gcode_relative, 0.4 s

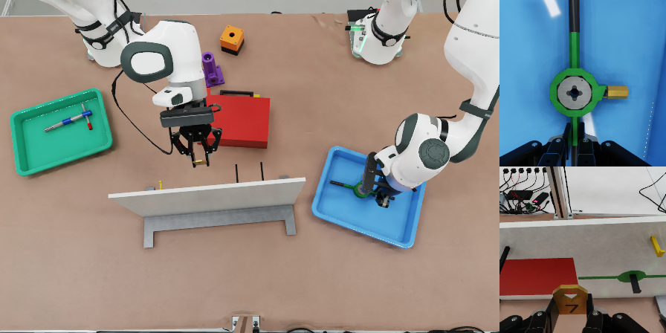R 550 -110 231, 69 7 -72, 9 -100 -1, 34. L 587 445 19, 0 0 -100, -96 28 0, 11. Camera 850 35 1043, -33 -1 -94, 0 100 -1

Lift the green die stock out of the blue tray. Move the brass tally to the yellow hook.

T1 G91 G1 X1.4 Y-46.4 Z4.8 A-0.5 B5.0 C0.2 S0.0
T2 G91 G1 X0.0 Y0.0 Z0.0 A0.0 B0.0 C0.0 S0.0
